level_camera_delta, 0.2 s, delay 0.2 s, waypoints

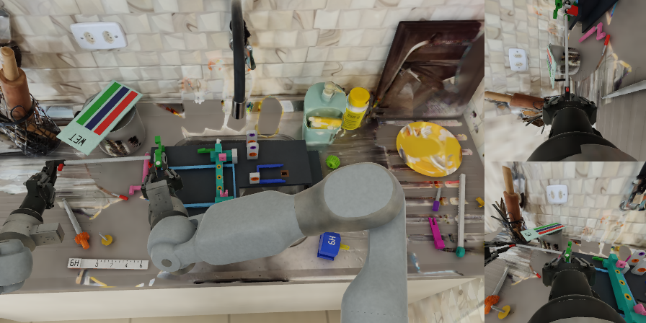R -209 825 445, -27 48 83, 95 1 30, 18. L -484 852 453, -5 35 93, 1 94 -35, 16. Camera 952, 0 88 48, 100 0 0

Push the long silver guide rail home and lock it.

R497502499500508502482 L509503499500501500484
